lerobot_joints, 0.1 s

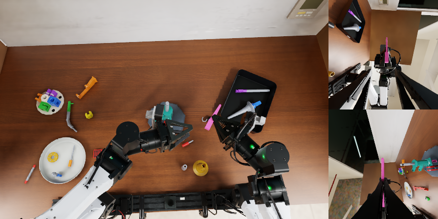R joints 2 25 20 4 -37 94, 234 -137 287, 77 64 -1, -6 5 -100, 4. L joints -38 60 33 20 38 -90, 200 -46 286, 21 -97 -9, 10 -7 99, 48. Camera 30 31 903, 37 -2 -93, -5 -100 0
{"right_j1.pos": 2.3, "right_j2.pos": 24.8, "right_j3.pos": 20.0, "right_j4.pos": 3.6, "right_j5.pos": -37.0, "right_j6.pos": 93.8, "right_grip.pos": 4, "left_j1.pos": -38.2, "left_j2.pos": 60.3, "left_j3.pos": 33.2, "left_j4.pos": 20.4, "left_j5.pos": 38.1, "left_j6.pos": -89.9, "left_grip.pos": 51}

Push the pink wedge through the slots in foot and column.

{"right_j1.pos": 3.3, "right_j2.pos": 25.6, "right_j3.pos": 20.0, "right_j4.pos": 4.3, "right_j5.pos": -38.5, "right_j6.pos": 95.2, "right_grip.pos": 0, "left_j1.pos": -38.6, "left_j2.pos": 60.9, "left_j3.pos": 34.7, "left_j4.pos": 20.4, "left_j5.pos": 38.3, "left_j6.pos": -89.6, "left_grip.pos": 51}
